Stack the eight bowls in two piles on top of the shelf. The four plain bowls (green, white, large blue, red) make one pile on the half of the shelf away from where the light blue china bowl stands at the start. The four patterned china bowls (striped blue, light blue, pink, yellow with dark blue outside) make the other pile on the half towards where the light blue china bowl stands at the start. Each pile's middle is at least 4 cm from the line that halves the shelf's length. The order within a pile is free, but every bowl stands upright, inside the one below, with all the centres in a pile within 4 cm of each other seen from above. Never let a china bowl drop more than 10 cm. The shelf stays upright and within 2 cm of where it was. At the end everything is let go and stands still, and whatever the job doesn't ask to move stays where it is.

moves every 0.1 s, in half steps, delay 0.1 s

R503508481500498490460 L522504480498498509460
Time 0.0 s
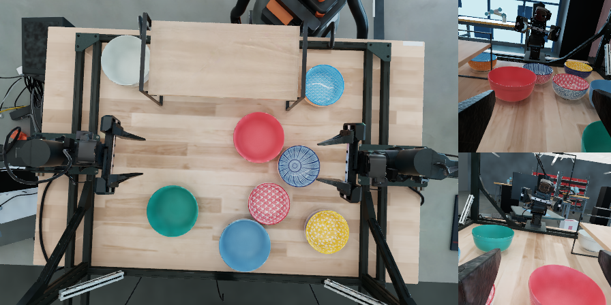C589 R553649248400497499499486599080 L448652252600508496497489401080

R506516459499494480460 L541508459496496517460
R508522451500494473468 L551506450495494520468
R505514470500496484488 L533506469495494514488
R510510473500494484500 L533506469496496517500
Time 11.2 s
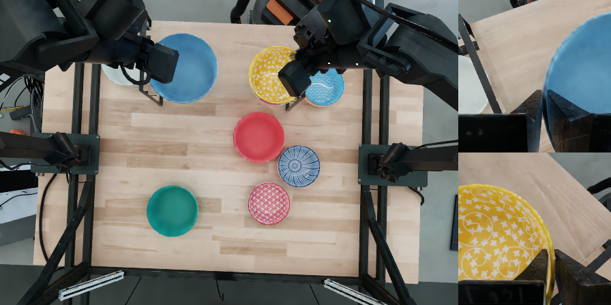C589 R535637311457584533569507572005 L456633309528591530590486458003

R492510543501510498496 L488512542500494500497
R491524554500512498496 L486526553500492500497
R491528562500514500496 L482534560500490500497
R493544547500510500496 L486548545500494500497
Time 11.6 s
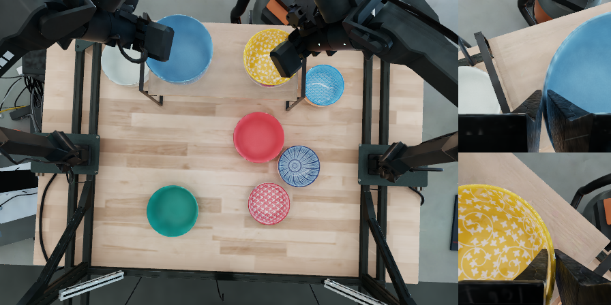C589 R534641320460585535573506568005 L453636318527591531592486462003

R491556531 L493562531
R495550520500502500496 L497554519
R498534509 L498534509
R500520502 L500522502
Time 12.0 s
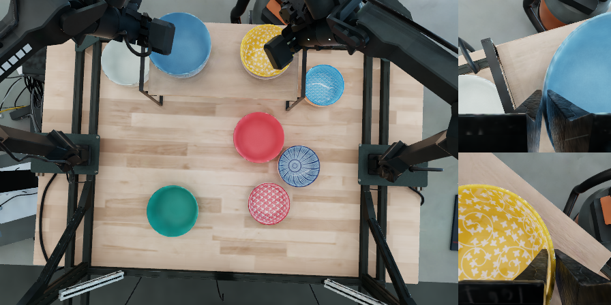C589 R533651325462585536575506565005 L452646323526591532592486464003

R500514500500500500516 L500514500500500500517
R500504500502500500516 L500506500500500500517
R500500500500500500513 L500500500500498500513
hold
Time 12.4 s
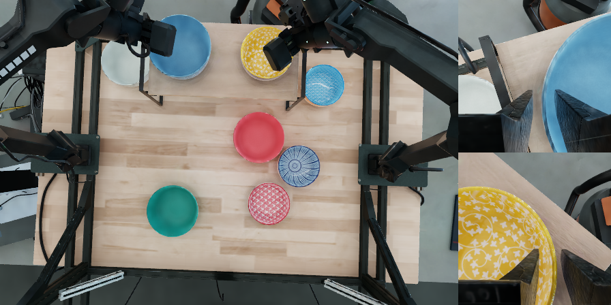C589 R532652326461584537575506565019 L452648323526591532592486464018

hold
hold
hold
R500486500 L501486498
R502470500500500498500 L498472500
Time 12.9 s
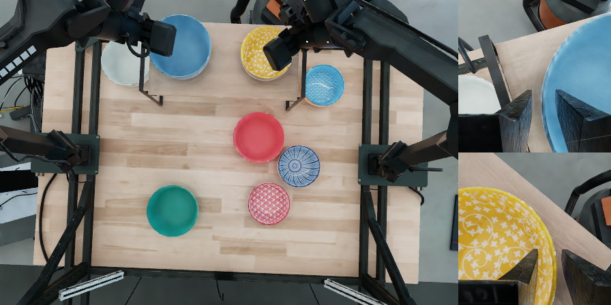C589 R532652326461585537575506565019 L452647323526591532592486464019

R519450495500500498516 L484470504
R537442491500498498516 L468478504
R537450493500498500510 L468486504
R547476490500492502500 L458496506500508500517
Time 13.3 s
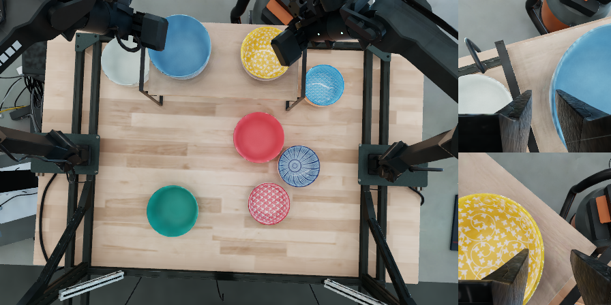C589 R537643325462585536575506566034 L448642324526591532592486465019

R561498487500488502500 L444506508502514500517
R565504488502486500500 L438508509503514497510
R563512488502486500500 L444514508505518497500
R563524488500482502500 L445524510507522496500
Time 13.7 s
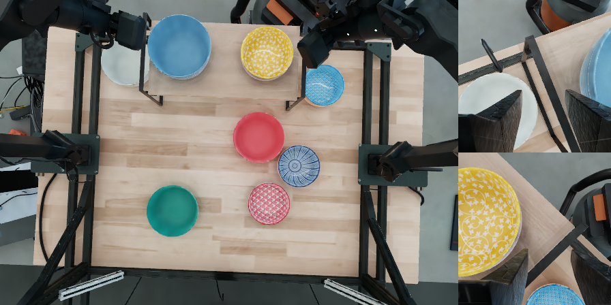C589 R550642322458585533569506572035 L436643326531590531588485456035

R561530487500482502500 L447528509505524497500
R559534487500482502500 L447530509507524496500
R557538488500482502500 L446534507507526496500
R555540488500482502500 L450536506507526496500
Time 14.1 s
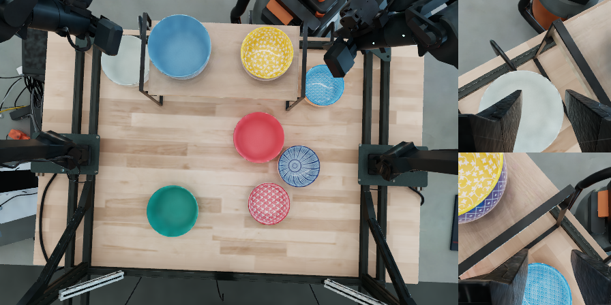C589 R562648320453584527560508580035 L425650328539588529579484441035

R551544489502482501500 L450534506507526496500
R550548487502480500500 L450536506507526496500
R547548490500482500500 L450536506507524496500
R543550491500484502500 L452536508507524494500
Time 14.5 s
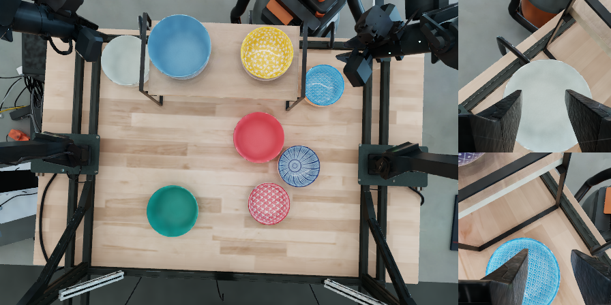C589 R573657318449583521549508587035 L415656330546585525567485427035

R539548492500486502500 L456536507505520497500
R532544494500488502500 L462530505503516497500
R526532496502490501500 L470524503503514497500
R516520496 L484514502501508498500
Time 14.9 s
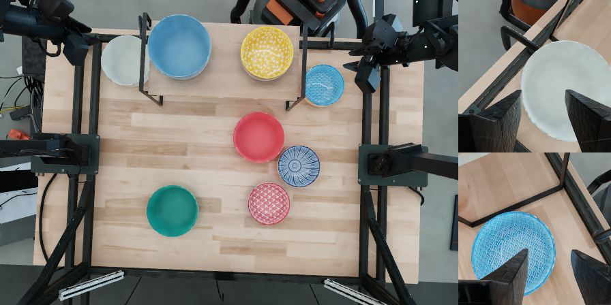C589 R579666316446582517542509590035 L407662331552583522557485419035

R512516497500496500500 L488512501502506500500
R512516499 L486512501500504500500
R512516499500496500500 L484514502500504500500
R510514498 L490510502502504500500
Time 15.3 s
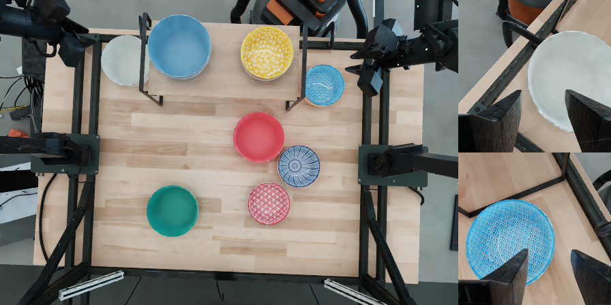C589 R582669316445582515540509591035 L404665331553582520554486417035

R508512498 L492508502
R508510498 L492508500500504498500
R506506500500498500500 L492506500
R504508499 L494506501
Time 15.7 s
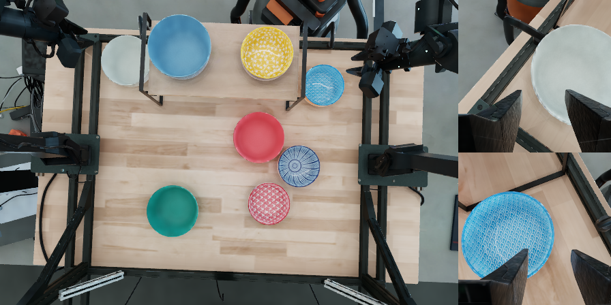C589 R583671315445582515538509592035 L402666332554582519552486416035

R504506499 L494506501502502500500
R504506499500498500500 L494506500
R502504500
hold
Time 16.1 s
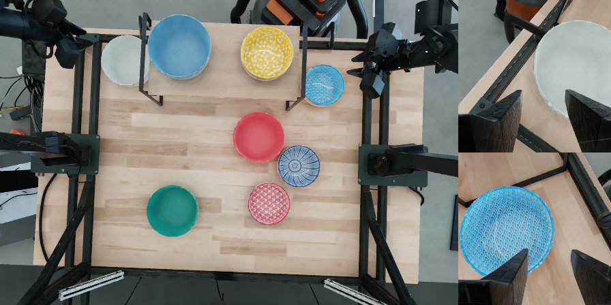C589 R584672315445582514537509592035 L401667332554582520551486415035

hold
hold
R488522509 L516522513
R474546519 L532546523
R473546517 L530544521
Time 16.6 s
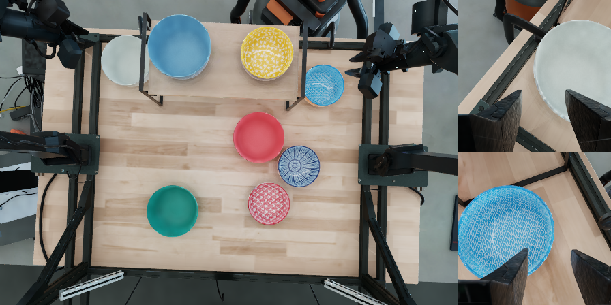C589 R581676316445582514537509593035 L405671334555581520551486415035

R473544515 L530544519
R467550516 L536550520
R467552515 L538552519
R476536510502500501491 L526538514500500500490
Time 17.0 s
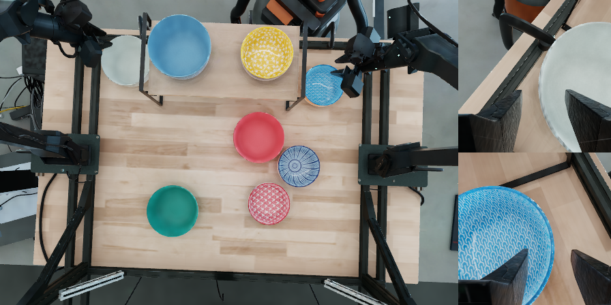C589 R576685319445582514537509593035 L410680337554582520551486415035

R481524507502500501491 L516528508500500500490
R490512502500500500468 L507514504500500500468
R496504501500500500473 L502506501500500500473
R500500500500500500485 L500500500500500500486
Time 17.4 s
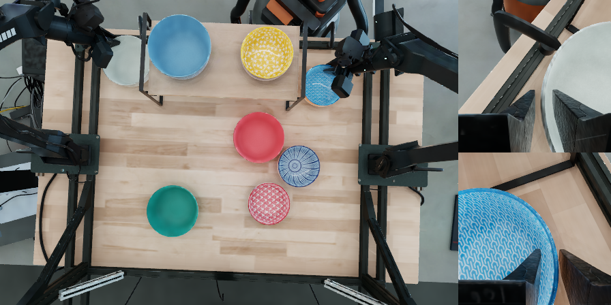C589 R573689320445582514537509593010 L413685339555582519551486415009

hold
hold
hold
R500488500 L495488495
R500476502500502500496 L487480491
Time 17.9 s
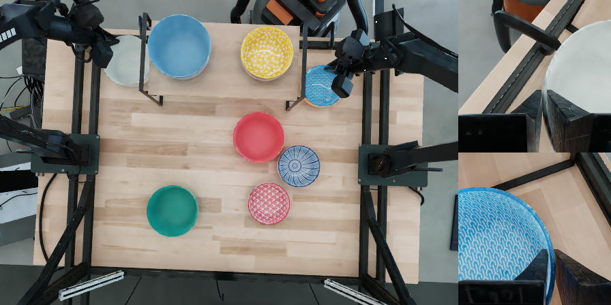C589 R573689320445582514537509592005 L413684338554582519551486415003

R502458501502504500496 L477454481500496500497
R502448500502504501496 L467432473500494500497
R504432499500508502496 L465412467500490500497
R504422501500510500496 L467402467500490500497
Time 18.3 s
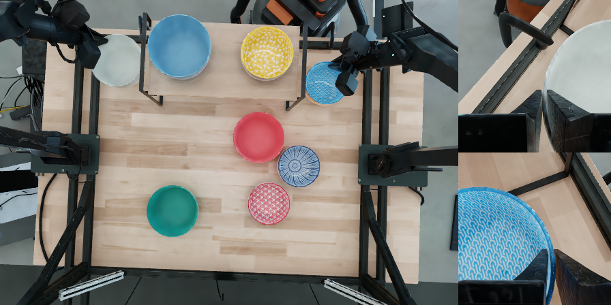C589 R574680320445582516540508591005 L407672333553582521554486417003

R504416501500510500496 L478394468500490500497
R504418499500510500496 L486392470498488500497
R504416499500512500496 L504390476500488500497
R502416500500512500496 L516390484500486500497
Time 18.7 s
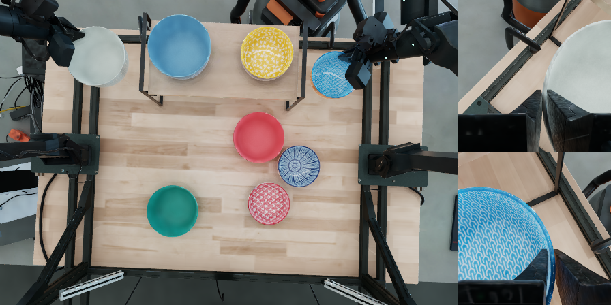C589 R575666320447582519546509589005 L404653328552582524560486421003

R500416500500512500496 L535394491500486500497
R498416499500512500496 L546398495500486500497
R494416500500514500496 L556404501500484500497
R488418503500514500496 L563408503500484500497
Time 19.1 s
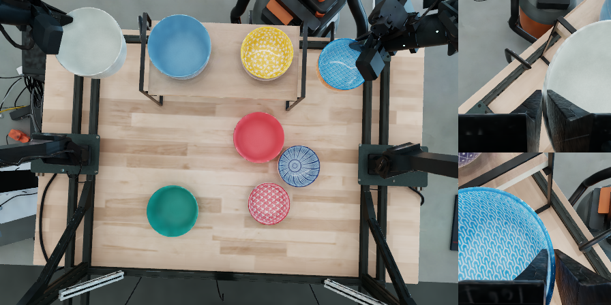C589 R574647321450583524554508584005 L413630327548582530568487428003

R476422504500514500496 L573416504498484500497
R464426505500514500496 L578422507498484500497
R464448505500510500496 L564446507500488500497
R470470503500506502496 L545470505500492500497
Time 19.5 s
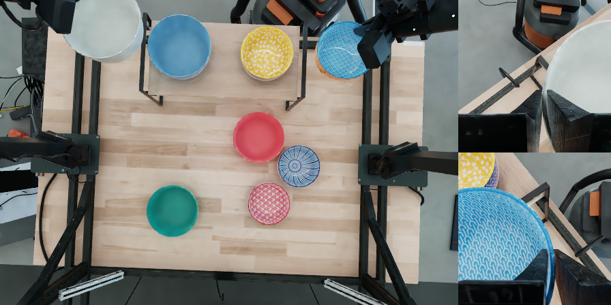C589 R569635322453583528561508579005 L426616328544583534575487435003

R476484502500504502496 L530484505
R482486502 L525486502500496498497
R484488502500504500496 L519488501
R488492501 L515490502
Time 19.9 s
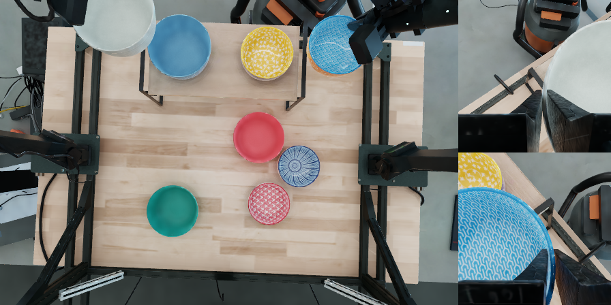C589 R565632322453583529563508577005 L433613329543583535577486438003

R490492500 L513492503
R492494502 L509494502500498500497
R492494502500502500496 L510494500
R492494502 L511494501
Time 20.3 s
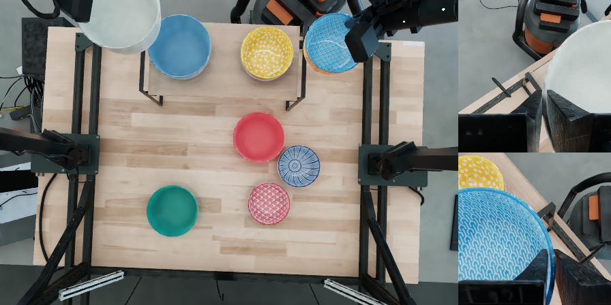C589 R563631323454584530564508576005 L435612329543583536577487438003

R494492500 L509494502500498500497
R494492501500502502496 L507496502
R496496501 L504496501
hold
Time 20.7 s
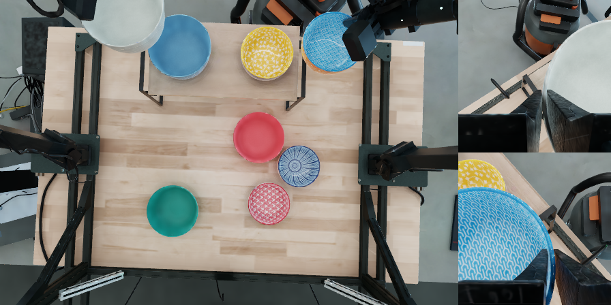C589 R562630323454584530565508576005 L437611329542583536578487438003

hold
hold
R500496498
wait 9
R470498503500506500496 L520522497500496500497
R441500504500508498496 L538544495498494500497
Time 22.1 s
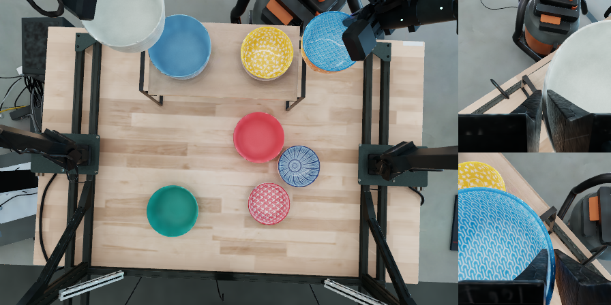C589 R560630323454584531565508575005 L438612329542583536578487439003

R425498506500510500496 L548554494498492500497
R454498505500506500496 L526530498
R456506505500508500496 L524534498500494500497
R442512506500512500496 L530544497500492500497
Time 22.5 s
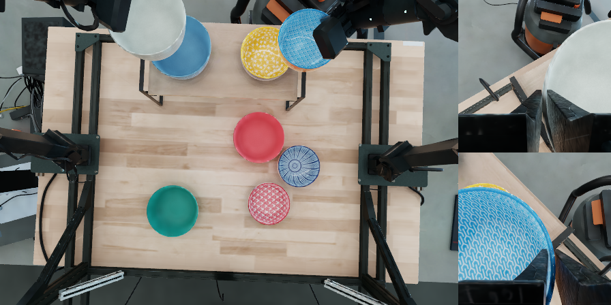C589 R549630324457584533569508572005 L444620328541584537581487442003

R433516504500512498496 L537554493500492500497
R442526506500510500496 L532558494500492500497
R446540505500508500496 L528562497500492498497
R452546506500508500496 L524562498498494500497
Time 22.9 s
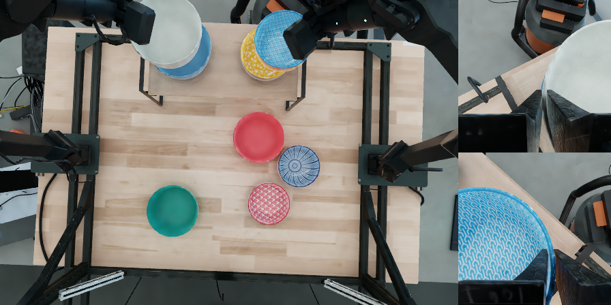C589 R536636325460584536575507566005 L452632327538584539584487447003

R468546504 L514554499
R484550502 L506548500
R494540501 L502538501
R498530500 L500526500
